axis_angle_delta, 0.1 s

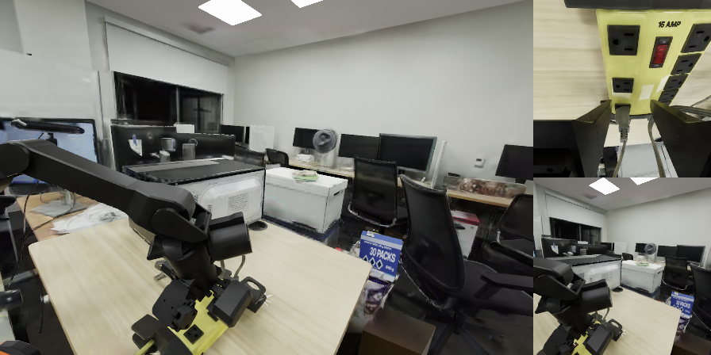R 389 -299 77, 43 11 -90, -6 99 9, 45. Camera 138 -584 431, 80 55 -24, 58 -81 7

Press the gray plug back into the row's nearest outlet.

position: 1.9 -0.9 -0.3; rotation: 0.96 0.26 0.06 1.8; gripper: 4.5
